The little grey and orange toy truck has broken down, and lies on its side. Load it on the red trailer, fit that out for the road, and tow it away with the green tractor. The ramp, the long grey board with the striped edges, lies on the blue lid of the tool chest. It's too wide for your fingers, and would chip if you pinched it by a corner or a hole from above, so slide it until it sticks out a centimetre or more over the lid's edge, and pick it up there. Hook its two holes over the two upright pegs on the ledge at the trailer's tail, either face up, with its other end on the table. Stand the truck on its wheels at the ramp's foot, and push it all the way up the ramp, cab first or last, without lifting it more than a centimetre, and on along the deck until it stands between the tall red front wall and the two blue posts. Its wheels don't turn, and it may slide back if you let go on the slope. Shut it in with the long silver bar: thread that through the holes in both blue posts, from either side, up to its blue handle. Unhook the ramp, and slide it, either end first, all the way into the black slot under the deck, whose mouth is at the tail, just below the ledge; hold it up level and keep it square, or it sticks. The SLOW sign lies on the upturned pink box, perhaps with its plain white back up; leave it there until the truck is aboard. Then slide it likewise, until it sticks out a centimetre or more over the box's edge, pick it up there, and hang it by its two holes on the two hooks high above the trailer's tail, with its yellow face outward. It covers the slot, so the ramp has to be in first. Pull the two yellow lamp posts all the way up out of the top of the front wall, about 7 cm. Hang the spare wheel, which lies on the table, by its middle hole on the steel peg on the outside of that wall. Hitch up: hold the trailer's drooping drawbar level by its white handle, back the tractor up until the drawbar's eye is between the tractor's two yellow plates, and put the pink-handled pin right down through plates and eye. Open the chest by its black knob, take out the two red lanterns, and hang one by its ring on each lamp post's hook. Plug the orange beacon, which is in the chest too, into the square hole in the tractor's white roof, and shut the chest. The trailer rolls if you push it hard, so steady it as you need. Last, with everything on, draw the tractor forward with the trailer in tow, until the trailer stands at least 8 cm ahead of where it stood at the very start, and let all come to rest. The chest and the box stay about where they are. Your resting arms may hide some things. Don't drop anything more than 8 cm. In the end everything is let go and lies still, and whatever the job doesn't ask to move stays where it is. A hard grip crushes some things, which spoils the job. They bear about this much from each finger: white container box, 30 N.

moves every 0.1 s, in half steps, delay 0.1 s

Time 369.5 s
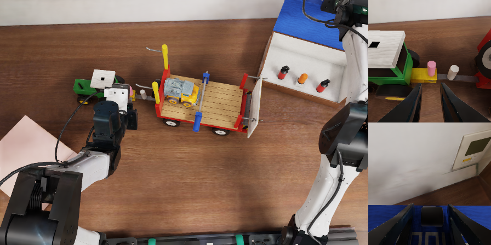C569 R606660406528554580594501466045 L458703348507549587600500491026

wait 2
R498480487
R495458475
R490436464
R485408457
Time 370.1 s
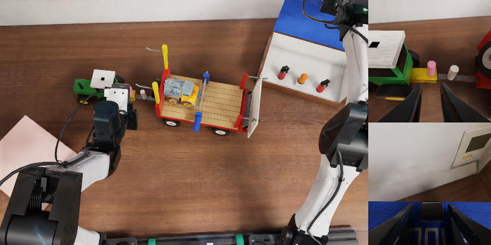C569 R605662404528557577594500466045 L458703348507549587600500491026

R478380440511500498500
R473360424513500498500
R472368417515502497500
R472398417511502498500
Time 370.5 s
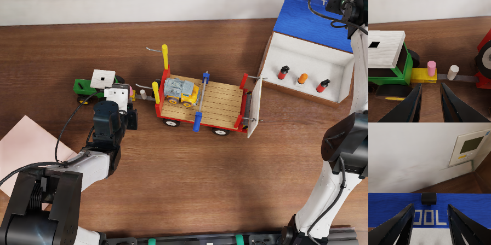C569 R604647395528555579594501466045 L458703348507549587600500491026

R474458430
R476502444
R477530455
R476534458
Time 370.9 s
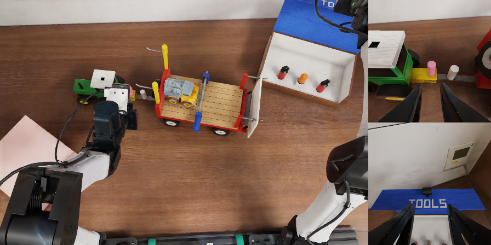C569 R602644387528554579594502465045 L458703348507549587600500491026

R478530457
R478524454
R478526454
R477530453
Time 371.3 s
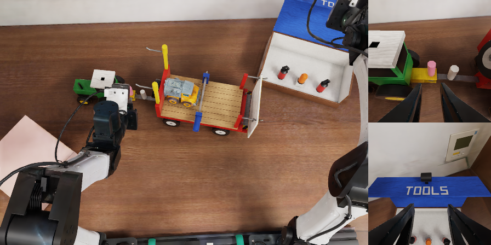C569 R601651384528555579594502465045 L458703348507549587600500491026

R477538453
R478542450
R478546450
R478546447
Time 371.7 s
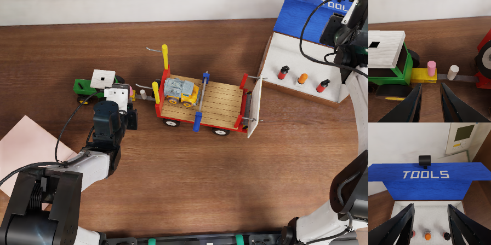C569 R599660378528554579594502465045 L458703348507549587600500491026

R478550447
R478552447
R477556445
R476560444
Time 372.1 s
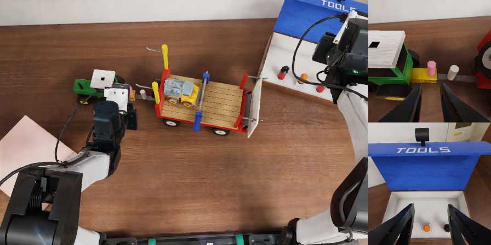C569 R598669372528554579594502465045 L458703348507549587600500491026

R478564443
R478566443
R478568440
R478570440
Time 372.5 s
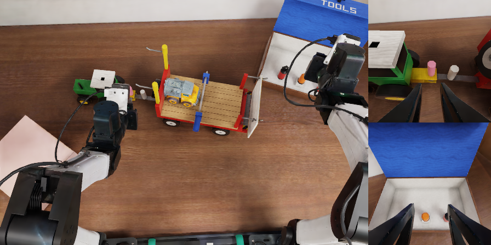C569 R596680366528554579594502465045 L458703348507549587600500491026

R482546452
R482542456
R483534461
R482540456
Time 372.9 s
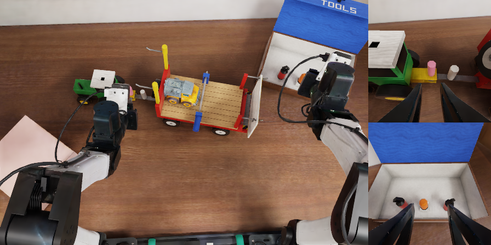C569 R595690360528554580594502465045 L458703348507549587600500491026

R484534462
R485526467497500499500
R487520470
R487520470
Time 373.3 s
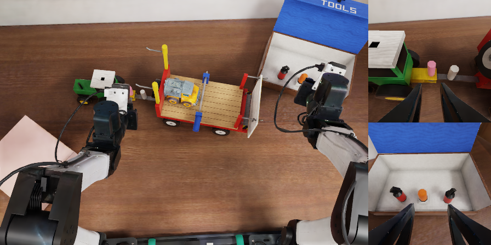C569 R594695356528554579594502465045 L458703348507549587600500491026

R485520471
R486518473
R486518473
R486520473
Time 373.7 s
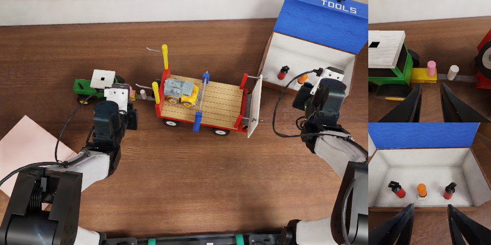C569 R594697355528554579594502465045 L458703348507549587600500491026

R486518476
R487514477
R489512481
R489510481
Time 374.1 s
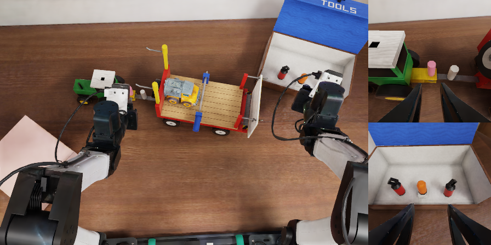C569 R593698354528554579594502465045 L458703348507549587600500491026

R490510482
R490510482
R491504487
R495496493
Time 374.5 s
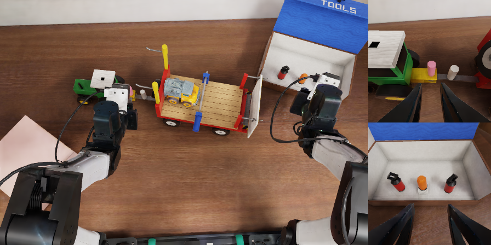C569 R592701352528555578594501466045 L458703348507549587600500491026

R498492497
R502494499
hold
hold
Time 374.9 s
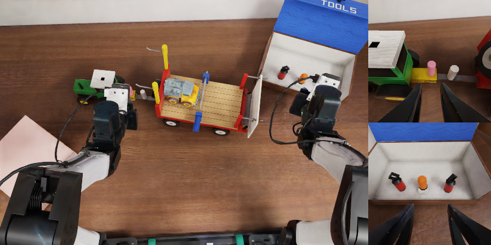C569 R592699352528554579594501465045 L458703348507549587600500491026

hold
R511506502494508502500
R524512507491516504500
R535510515492522506500
R540500526495522506500
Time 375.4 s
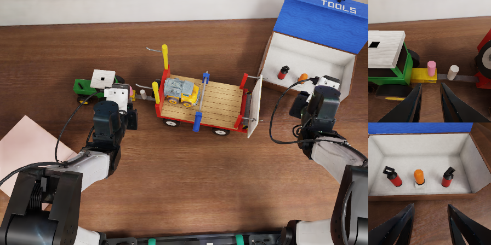C569 R593702350531559575592501462045 L458703348507549587600500491026

R540504523493522505500
R536506521495520503500
R530504519497516502500
R530504516497514502500
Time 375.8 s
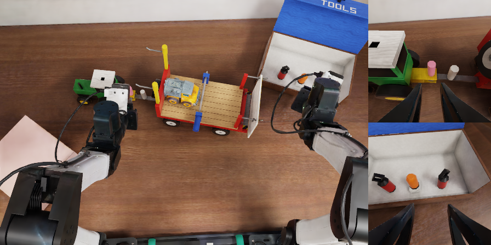C569 R596702352536562570589501454045 L458703348507549587600500491026

R530504516497514502500
R534504518497516502500
R536506517495516503500
R532504515497514502500
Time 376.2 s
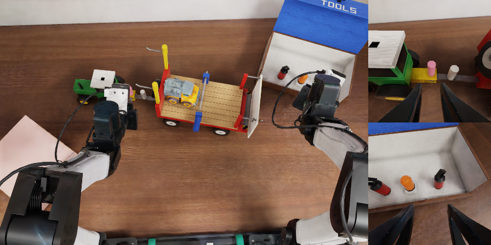C569 R598703353538564567587501450045 L458703348507549587600500491026

R526502514498510501500
R521502513500506500500
R519502514
R518502512
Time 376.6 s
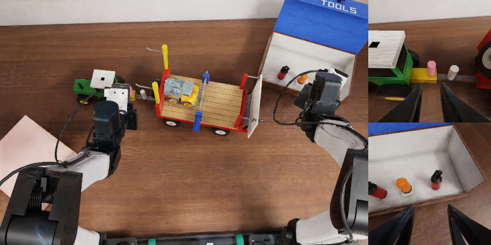C569 R599703353539565565585501447045 L458703348507549587600500491026

R518502512
R514502510
R509500506
R504500502
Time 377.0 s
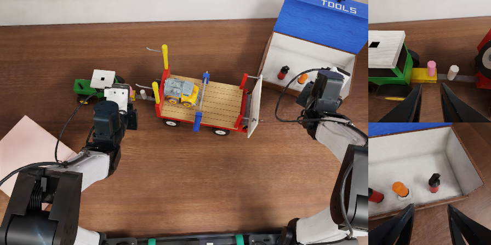C569 R601704354540565564584501446045 L458703348507549587600500491026

hold
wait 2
R509512513500502500500
R519524524498506501500
R527538532498508501500
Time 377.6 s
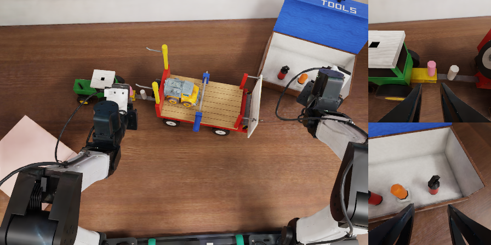C569 R602705356541565563584501445045 L458703348507549587600500491026

R528536534500508500500
R521526527
R517520522
R515516521
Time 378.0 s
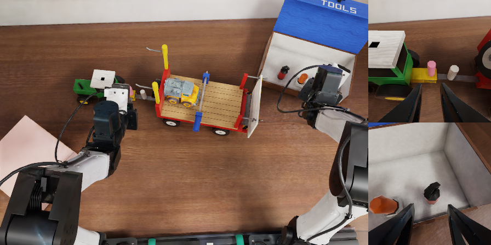C569 R606711361543566561582500442045 L458703348507549587600500491026

R514516520
R506512513
R505510511
R505508514
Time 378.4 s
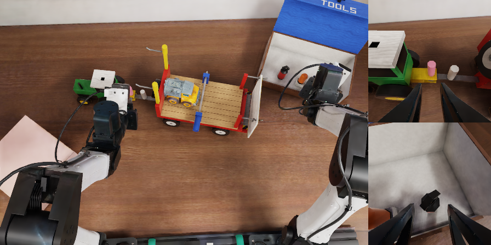C569 R608713363544566561581500441045 L458703348507549587600500491026

R506510515
R505512514
R505512514
R502510511
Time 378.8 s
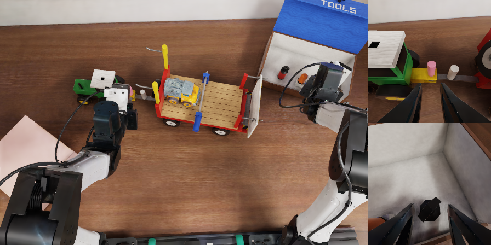C569 R610715365545566561580501440045 L458703348507549587600500491026

R497506507
R495502506
R495502506
R495502506
R493502505
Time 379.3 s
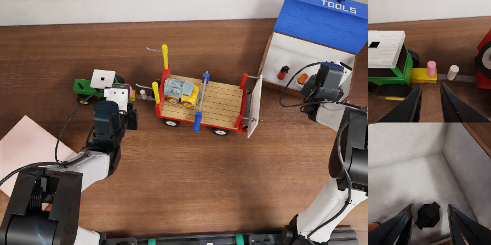C569 R611716366545565561580501440045 L458703348507549587600500491026

R495502503
R497502502
hold
hold
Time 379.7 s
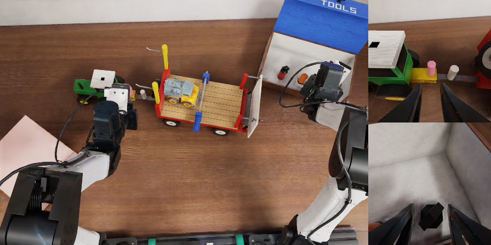C569 R610716366543565562581501442045 L458703348507549587600500491026

hold
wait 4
R499500498500502500495
R499500498500502500495
R499500498500502500492
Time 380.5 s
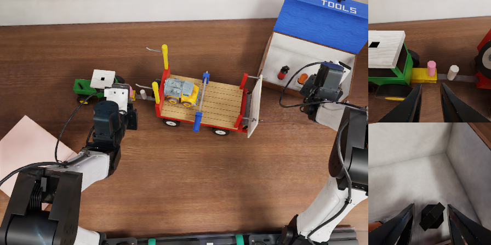C569 R610716366543565562582501442042 L458703348507549587600500491026

R499500498500502500492
R499500498500502500492
R499500498500502500492
R501500497500502500492
